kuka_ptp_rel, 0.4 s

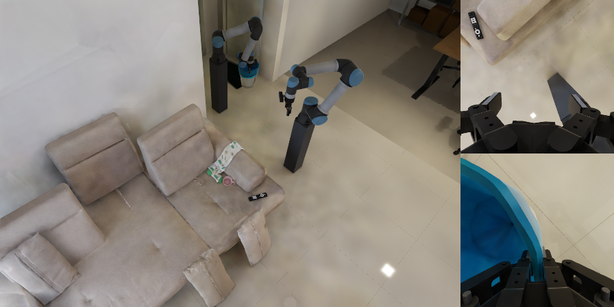R joints -39 -20 130 -201 -83 4, -389 -499 415, -9 -9 -99, 67 73 -13, 8. L joints -205 -117 116 -88 -90 17, 324 599 1023, -1 0 -100, -66 -75 0, 85. Camera 1811 1575 2677, -42 -46 -79, -74 67 1

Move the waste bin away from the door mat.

R: PTP_REL {A1 -11.90, A2 3.03, A3 -11.12, A4 6.89, A5 -1.07, A6 12.26}
R: GRIP(0.3)
